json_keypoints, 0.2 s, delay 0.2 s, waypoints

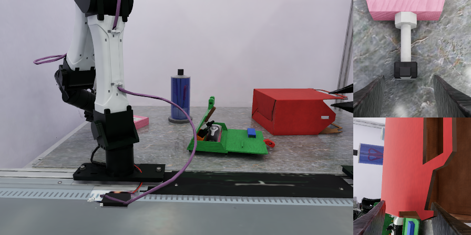R 347 -341 127, 80 59 -14, 2 -26 -97, 40. L 300 412 43, 77 -41 -49, -46 -89 1, 43. Camera -551 157 300, 96 4 -26, 4 -100 0
{"right": {"points": [251.4, -411.6, 143.9, 346.3, -333.3, 156.6, 347.7, -348.6, 98.3]}, "left": {"points": [207.7, 461.0, 102.2, 285.3, 384.1, 43.4, 314.5, 440.0, 42.7]}}

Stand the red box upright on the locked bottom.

{"right": {"points": [265.8, -406.9, 142.7, 362.7, -330.7, 153.4, 363.6, -347.4, 95.8]}, "left": {"points": [215.5, 460.3, 96.7, 292.7, 385.1, 35.1, 321.9, 441.5, 35.6]}}
